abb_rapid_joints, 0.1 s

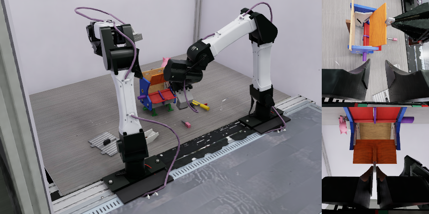R joints 76 100 73 -48 57 -108, 244 1 191, 84 -6 -53, 7 100 0, 6. L joints -14 109 98 -81 58 73, 301 97 194, -21 -82 -52, -96 8 27, 34. Camera -726 720 745, 71 -50 -50, -58 -82 0
T_ROB_R: MoveAbsJ [75.8,99.6,72.7,-48.2,56.8,-107.8], vmax, fine, tool0;
T_ROB_R: g_MoveTo 5.5;
T_ROB_L: MoveAbsJ [-14.4,108.8,98.2,-80.7,58.3,72.5], vmax, fine, tool0;
T_ROB_L: g_MoveTo 34.4;

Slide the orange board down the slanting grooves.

T_ROB_R: MoveAbsJ [75.6,99.8,72.7,-47.7,56.6,-108.1], vmax, fine, tool0;
T_ROB_R: g_MoveTo 0.0;
T_ROB_L: g_MoveTo 35.3;
